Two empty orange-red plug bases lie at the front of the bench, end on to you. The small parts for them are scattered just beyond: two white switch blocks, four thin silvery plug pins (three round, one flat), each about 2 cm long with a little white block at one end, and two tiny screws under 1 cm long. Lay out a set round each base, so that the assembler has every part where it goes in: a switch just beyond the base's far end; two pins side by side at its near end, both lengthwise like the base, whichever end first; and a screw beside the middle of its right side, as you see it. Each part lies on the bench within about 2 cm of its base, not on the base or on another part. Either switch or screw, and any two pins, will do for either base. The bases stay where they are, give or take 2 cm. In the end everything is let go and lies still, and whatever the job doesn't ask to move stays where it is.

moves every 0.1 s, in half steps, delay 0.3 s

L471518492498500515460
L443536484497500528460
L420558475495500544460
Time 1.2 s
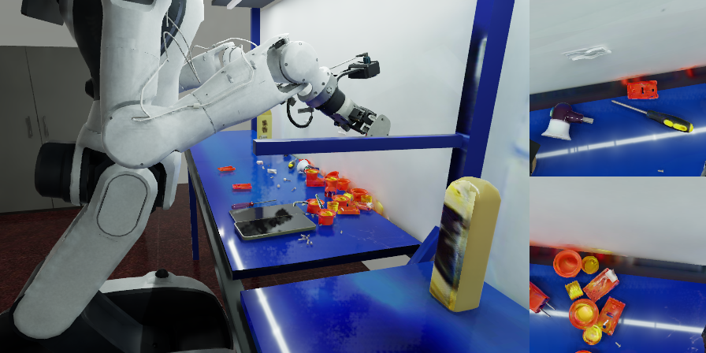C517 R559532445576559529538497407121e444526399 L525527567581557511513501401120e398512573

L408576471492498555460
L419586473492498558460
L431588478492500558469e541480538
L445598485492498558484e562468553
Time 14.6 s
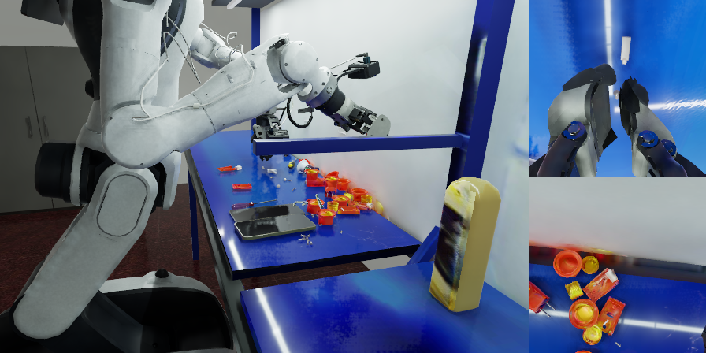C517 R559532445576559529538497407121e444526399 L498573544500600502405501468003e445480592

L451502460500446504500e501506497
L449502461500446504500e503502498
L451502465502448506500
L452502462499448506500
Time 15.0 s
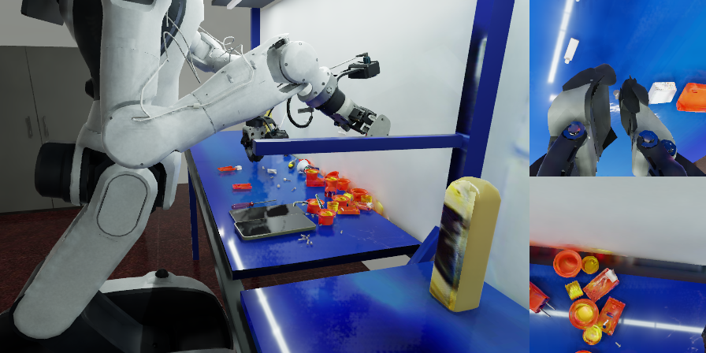C517 R559532445576559529538497407121e444526399 L488573537496600503426500433003e443483592

L451502460499446506500
L457504466499454506500e493510497
L464508473499464503500e496506498
L478510483501476502500
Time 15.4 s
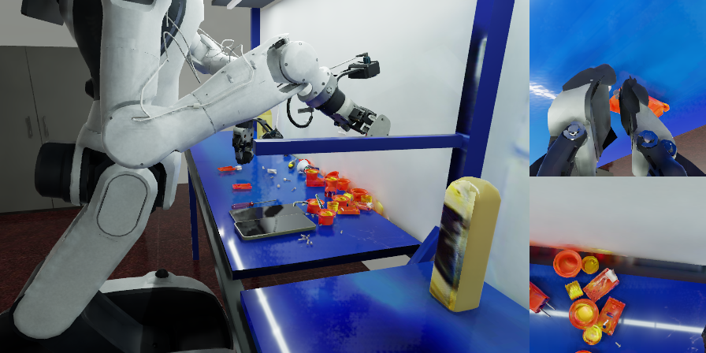C517 R559532445576559529538497407121e444526399 L479573531492600502458498409003e442485591

L481508486499484503500
L490518492498492501500
L497526495
L497526499
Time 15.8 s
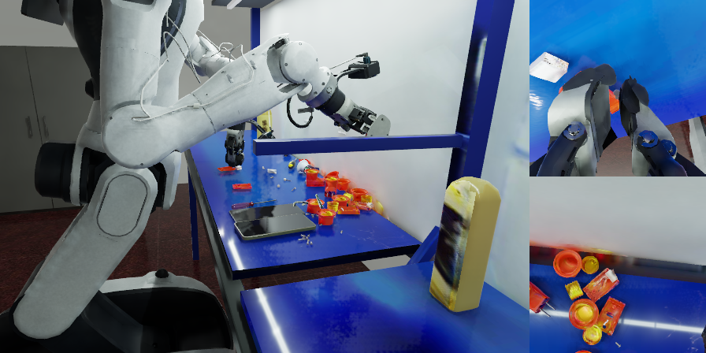C517 R559532445576559529538497407121e444526399 L473574526490599500480498402003e440487591

L497518499
L497510499e508498497
L497506499e509496499
hold
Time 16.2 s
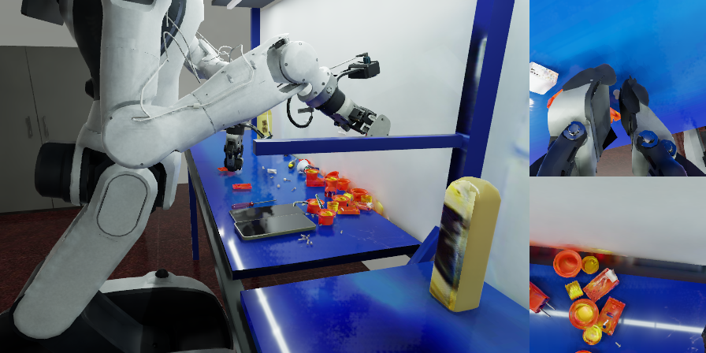C517 R559532445576559529538497407121e444526399 L472577526490599499483497402003e440489590

hold
hold
L500502500501500502514
L500500500501500502507
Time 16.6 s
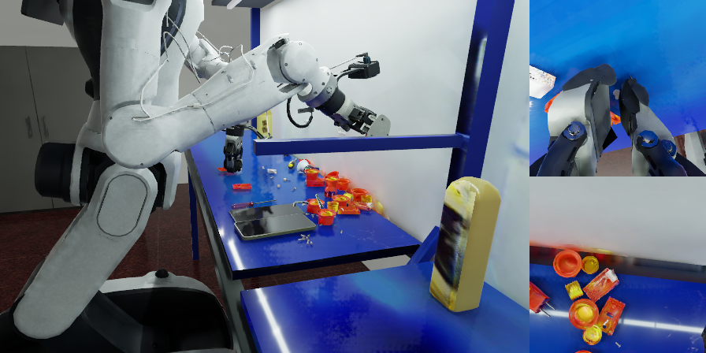C517 R559532445576559529538497407121e444526399 L472578526490599498482497402003e440488590

L500482500
L499464498
L510468505498512494500
L522482512498526489500
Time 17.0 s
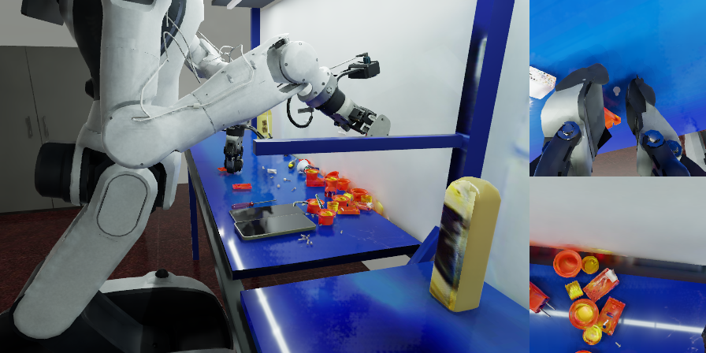C517 R559532445576559529538497407121e444526399 L472578526489599499482497402011e441488590

L531492523498538485500
L536492527496546483500
L538494530494548483500
L537498528492550484500
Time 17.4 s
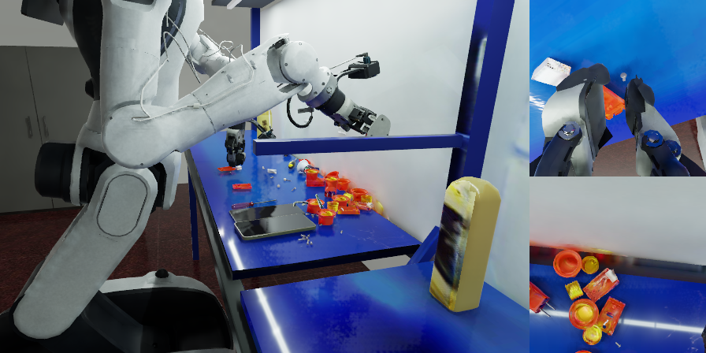C517 R559532445576559529538497407121e444526399 L474573527492600499474497404010e441485592

L538500530493548485500e489468519
L539500532491548487500
L540500534489548486500
L539500535490546488500
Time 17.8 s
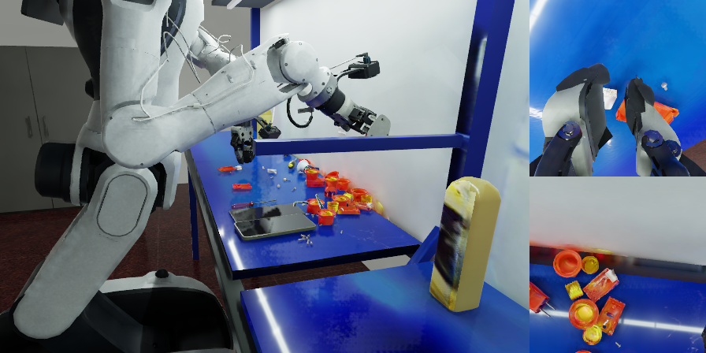C517 R559532445576559529538497407121e444526399 L482572532504600493438498422010e439479596

L539500535488546489500
L540498534486548490500
L533500533488540493500
L529500527492530495500
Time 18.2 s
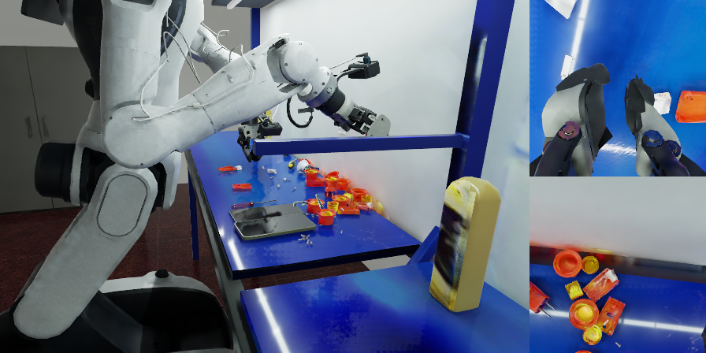C517 R559532445576559529538497407121e444526399 L489572536509598484416499445010e437474599

L519500519495520496500
L514500510496514498500
L506500506497506499500
L502500503
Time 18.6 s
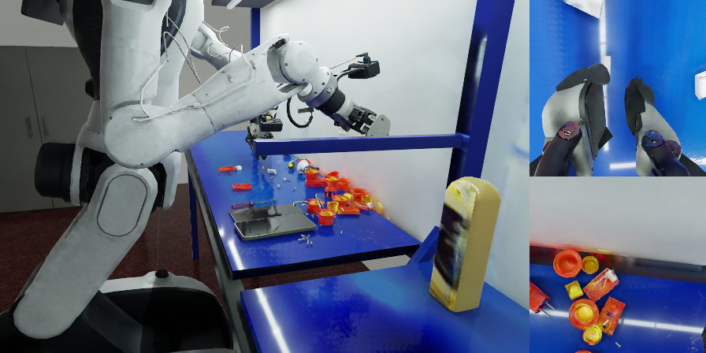C517 R559532445576559529538497407121e444526399 L497572541508596471403500474010e436471600

hold
hold
hold
hold
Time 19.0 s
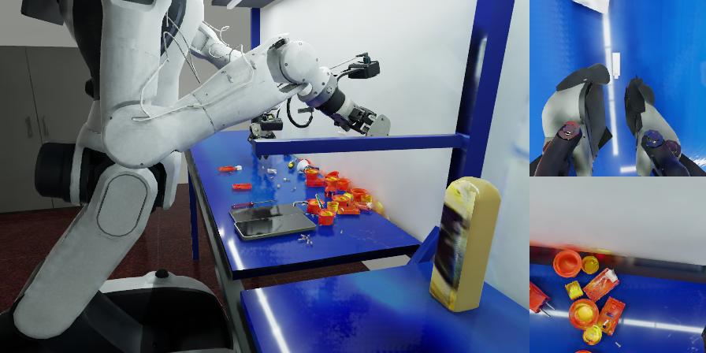C517 R559532445576559529538497407121e444526399 L498572542507595470402500478010e437471600

L501512497500504500507
L500524493500506500507
L496534493501504502505
L495536496
L497528499
L499520498
L499512498
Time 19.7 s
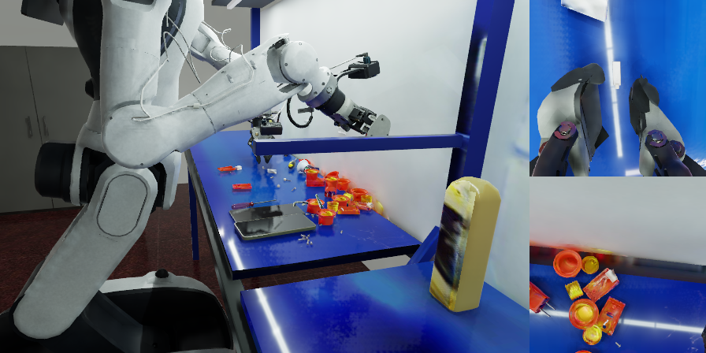C517 R559532445576559529538497407121e444526399 L498576541507595470402501481016e438473598

L499506498
hold
hold
L498502501500502500494
